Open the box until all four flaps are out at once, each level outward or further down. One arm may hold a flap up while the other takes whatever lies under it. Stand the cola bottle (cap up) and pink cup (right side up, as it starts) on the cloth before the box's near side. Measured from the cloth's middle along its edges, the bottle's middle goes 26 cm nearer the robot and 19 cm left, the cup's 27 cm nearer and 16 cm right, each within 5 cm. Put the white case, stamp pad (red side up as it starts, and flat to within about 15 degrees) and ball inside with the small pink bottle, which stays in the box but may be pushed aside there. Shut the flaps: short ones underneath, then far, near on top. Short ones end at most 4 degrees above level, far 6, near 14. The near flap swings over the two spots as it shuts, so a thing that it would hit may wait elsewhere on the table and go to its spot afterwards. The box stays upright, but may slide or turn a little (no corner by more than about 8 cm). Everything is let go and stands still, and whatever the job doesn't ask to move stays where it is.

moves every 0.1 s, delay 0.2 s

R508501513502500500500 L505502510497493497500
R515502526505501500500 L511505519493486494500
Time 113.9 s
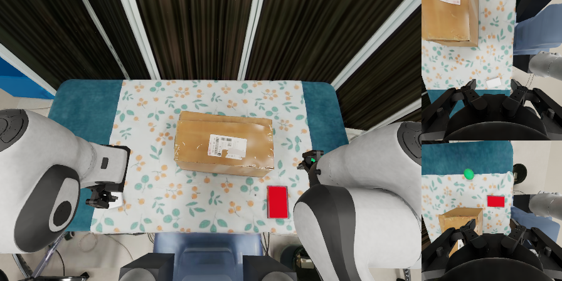C568 R563637272501600502496502400085e559555153 L437638276501600500497500400085e436554160

R521504533505501500500 L513507527490484493500
R519504531505501499500 L513505527491484493500
R518502530505501499500 L513502524492484493500
R518502530505501499500 L513503522492484492500
R519503531505501500500 L513506524492485492500
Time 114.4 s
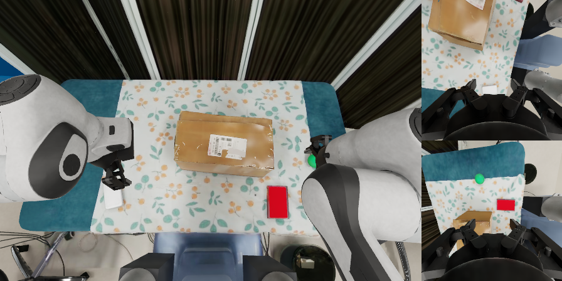C568 R571639287501599512494512401085e560551163 L443641287514598489525486404085e436548178

R518503532505500499500 L513506525492484493500
R518503531505500499500 L513504524491484493500
R518502531505501500500 L513503524491485493500
R518503529505501500500 L512505525492484493500
R516503528505501500500 L514505525492484493500
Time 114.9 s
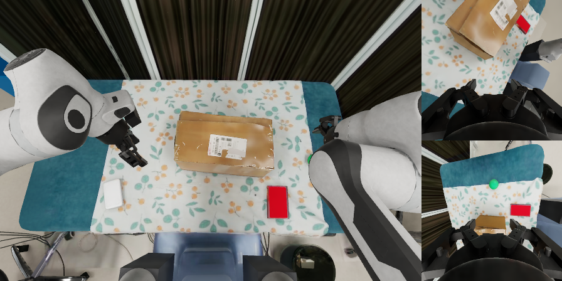C568 R580640303502598521493522403085e561548175 L450644300532593481549467419085e435547197

R508502516 L514506523492484492500
R502500505 L514507523492484492500
R499498499 L513508523492484492500
L515507523492485493500
L515508523492485493500
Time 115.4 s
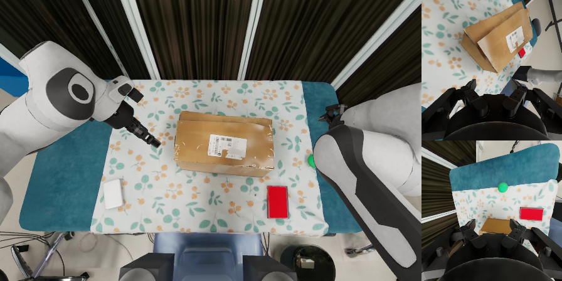C568 R585640310503597526492526404085e562547182 L457648311550584481565449443085e434549212

L514509523492484493500
L514510523492484492500
L513509521493485493500
L509505514496491496500
L507504511497493497500
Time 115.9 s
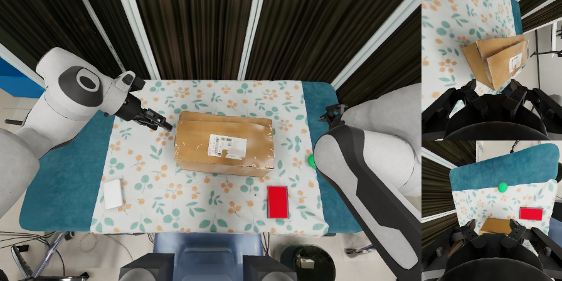C568 R584640310503597526492526404085e562547182 L464653323566574487569434472085e434553223

L508503511495492496500
L508506512496492496500
L506505511497494497500
L504501507498496498500
L504502506498496498500
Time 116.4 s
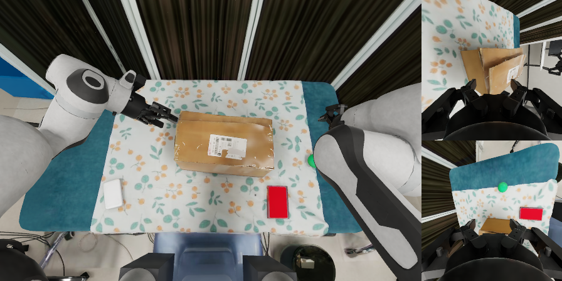C568 R584641310503597526492526404085e562547182 L468655328571570491568428485085e434555228

L504503506498496498500
L504504507498496498500
L505503507498495498500
L504502506499496499500
L502501503
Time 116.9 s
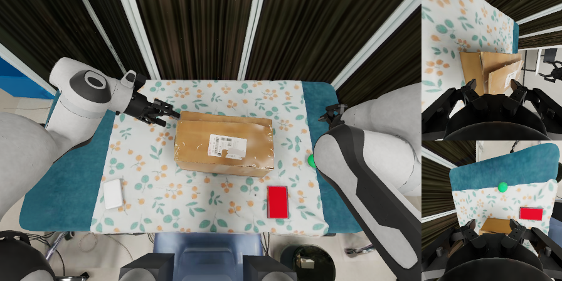C568 R584641310503597526492526404085e562547182 L469656331574567494567426493085e434556230

hold
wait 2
L515502499
L530505498499501499500
L531506498
L517503500
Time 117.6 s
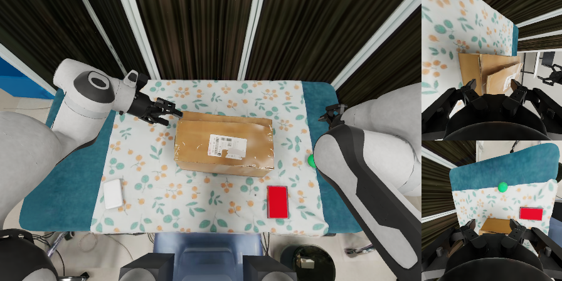C568 R584641310503597526492526404085e562547182 L476657331574566494566425494085e434556230

L507500500
L507485493
L508473487
L505464483
L502478487
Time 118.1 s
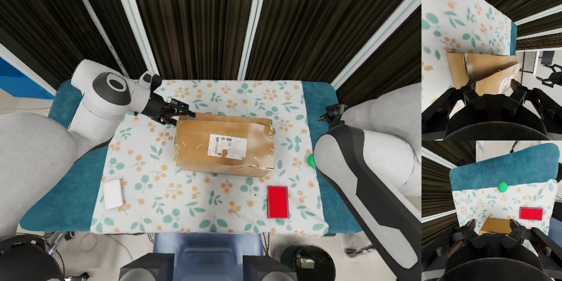C568 R584641310503597526492526404085e562547182 L482653329575566494566425494085e436555228

L500485485
L498483479
L497472472
L497479480
L497488479
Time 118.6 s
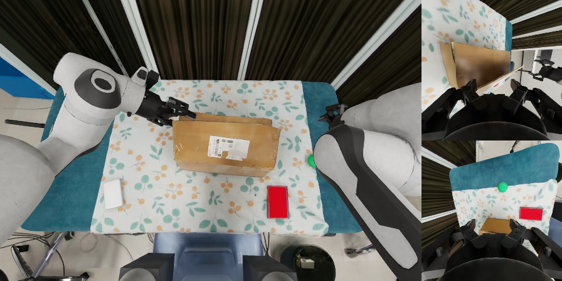C568 R584641310503597526492526404085e562547182 L483639319575566494566425494085e436550215

L497491474
L496485466
L495487464
L495495464
L495498465
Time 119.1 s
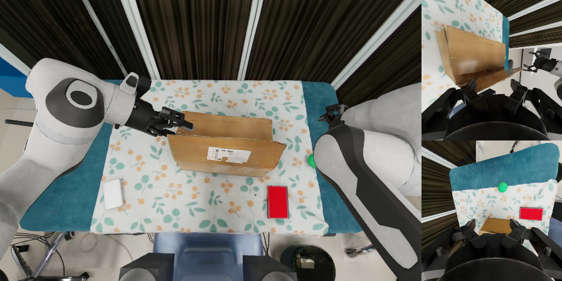C568 R584641310503597526492526404085e562547182 L482632305575566494566425494085e436547198

L487495471
L479495477
R485502499502500500500 L472503497
R470504498504500499500 L473509513
R461505496505500499500 L474513523
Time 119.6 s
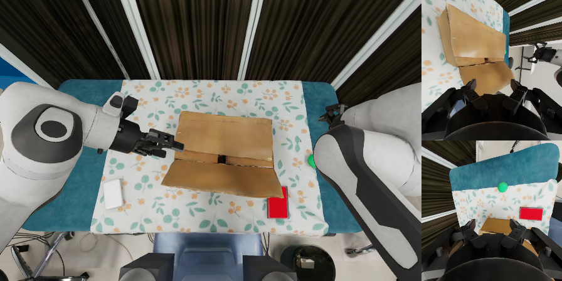C568 R583641310502596526492526404085e562547181 L474630293575566495566425494085e435547187

R466504495505500499500 L474511522
R470503497505501499500 L473509519
R467504497505501499500 L473509518
R465504497504500499500 L475511519
R467504497505500499500 L475510520
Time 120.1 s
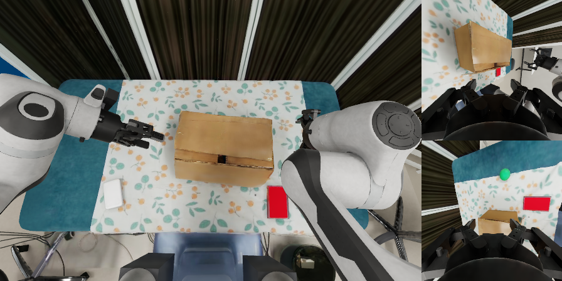C568 R563643309503594534492534406085e559548176 L460636304575566495566425494085e433547199

R468504497505501499500 L485505511
R466505496505501499500 L496501503
R467503496505500500500 L502499498
R468503498505500500500
R468505497505500499500
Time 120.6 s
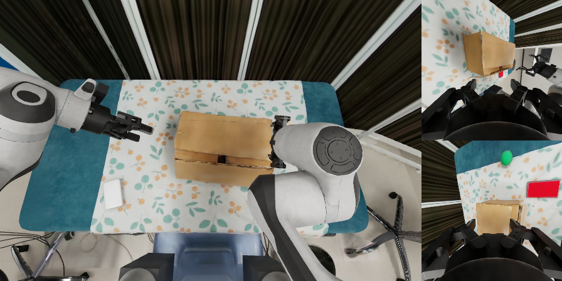C568 R545645308504591542493542410085e556548174 L454639309575566494566425494085e432548207

R466506498505501499500
R468509499505501499500
R470512501505500499500
R470512501505500499500
R483507501503501499500
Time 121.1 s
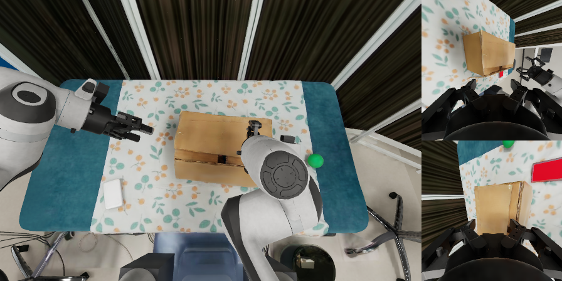C568 R527649306504587549493549413085e551549174 L453639309575566494566425494085e432548207

R487507501503501499500
R487508503503500500500
R481512502503500500500
R490508502
R493504502502500499500
